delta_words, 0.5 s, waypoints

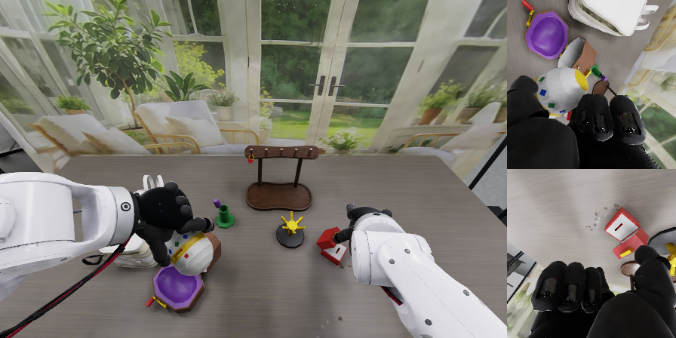R 257 511 298, -16 98 14, -65 0 -76, 72, tips -46 -106 209, -31 -196 207, -10 -118 108, 4 -115 107, 15 -113 96. L -152 404 230, -8 99 -6, 64 10 76, 69, tips -43 111 201, -25 194 196, -8 128 111, 4 125 96, 20 119 86. Camera 616, 0 68 73, 100 0 0

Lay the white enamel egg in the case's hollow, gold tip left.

R right 0 tipaway 0 open 1t500500500 L left 75 down 107 near 24 tipnear 6 ccw 11 tipright 16 close 42i500500500
